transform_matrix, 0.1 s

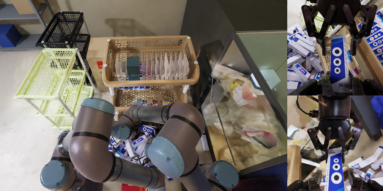R 300 -28 22, 22 -75 -63, -67 35 -65, 63. L 292 -84 2, 73 32 -60, 68 -36 64, 41. Camera -114 -22 1028, 56 0 -83, -1 -100 -1
right matrix: -0.710 -0.669 0.218 0.300 -0.561 0.352 -0.749 -0.028 0.425 -0.655 -0.625 0.022; gripper: 0.063
left matrix: 0.011 0.679 0.734 0.292 0.879 -0.356 0.316 -0.084 0.476 0.642 -0.601 0.002; gripper: 0.041

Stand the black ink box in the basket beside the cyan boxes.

right matrix: -0.711 -0.668 0.220 0.300 -0.564 0.354 -0.746 -0.023 0.421 -0.655 -0.628 0.045
left matrix: 0.011 0.679 0.734 0.294 0.882 -0.353 0.313 -0.095 0.472 0.644 -0.603 0.014; gripper: 0.001
